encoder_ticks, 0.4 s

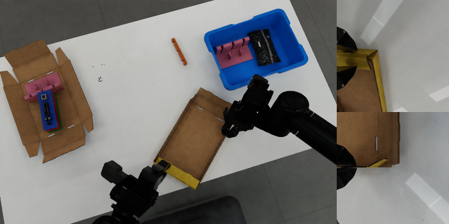R joints -15 -42 37 -95 -147 16 -82, 315 -204 37, -21 23 -95, -73 -68 0, 3. L joints 8 39 -43 -119 117 -1 51, 260 35 37, 25 -48 -84, 63 -58 52, 27. Camera 209 37 1024, 23 -7 -97, -29 -96 0
1876,1569,2468,971,373,2225,1120,3,2136,2491,1561,696,3376,2034,2630,27

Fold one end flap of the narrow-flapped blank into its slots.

1876,1569,2468,971,372,2226,1120,0,2038,2386,1507,734,3326,1990,2902,18
